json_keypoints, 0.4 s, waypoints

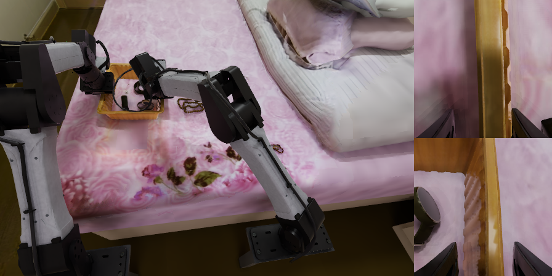R 563 64 44, 76 -4 -65, -2 -100 4, 45. L 564 266 42, 45 1 -89, -1 -100 -2, 45. Camera -68 14 569, 59 -14 -80, -14 -99 7
{"right": {"points": [472.3, 68.2, 122.4, 563.8, 96.3, 43.1, 562.7, 31.1, 45.5]}, "left": {"points": [510.5, 264.3, 149.3, 564.0, 233.2, 41.4, 564.9, 298.5, 42.8]}}

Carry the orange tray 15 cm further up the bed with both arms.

{"right": {"points": [472.7, 70.3, 128.4, 564.1, 102.3, 50.3, 563.8, 36.3, 50.7]}, "left": {"points": [507.5, 264.4, 158.6, 560.2, 229.4, 51.4, 561.7, 295.5, 50.9]}}
